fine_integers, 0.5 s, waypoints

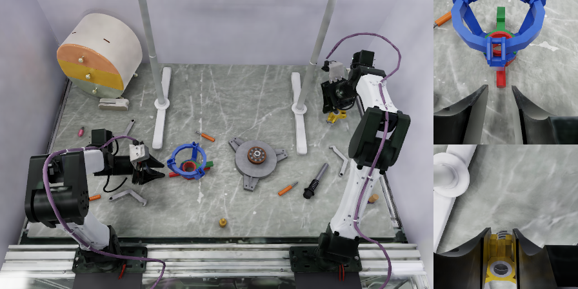R 505 -394 68, 43 21 -88, 42 -91 -1, 27. L 261 183 58, 19 -94 -28, -98 -20 0, 31. Camera -175 42 954, 51 -4 -86, -1 -100 4
50496,-39361,6787,-28642,-6262,-7316,2734,26060,18258,5759,15773,-12889,11839,3073

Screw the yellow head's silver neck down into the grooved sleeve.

43931,-42584,15402,-28515,-5873,-8312,0,26049,18245,5778,15773,-12889,11839,3170
